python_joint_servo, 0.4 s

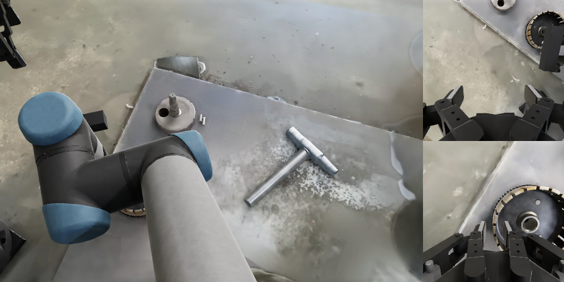R joints -130 -71 113 -132 -90 5, 239 165 68, 1 0 -100, 71 -71 0, 26. L joints -203 -118 117 -89 -90 18, 325 338 309, 0 -1 -100, -65 -76 1, 85. Camera 144 -141 784, 37 22 -90, 52 -86 0
right.servo_j([-2.268, -1.235, 1.965, -2.309, -1.570, 0.088])
right.gripper.move(0.026)
left.servo_j([-3.541, -2.053, 2.034, -1.559, -1.578, 0.318])
left.gripper.move(0.085)

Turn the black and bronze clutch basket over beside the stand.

right.servo_j([-2.269, -1.220, 1.973, -2.327, -1.570, 0.087])
